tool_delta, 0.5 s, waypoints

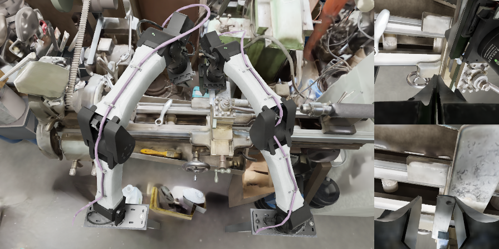R 85 719 498, -11 95 29, 99 10 7, 45. L 2 605 456, 24 89 38, 94 -31 14, 0. Camera 817, 0 90 44, 100 0 0

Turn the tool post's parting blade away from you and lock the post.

R509491504505503500499 L500500500
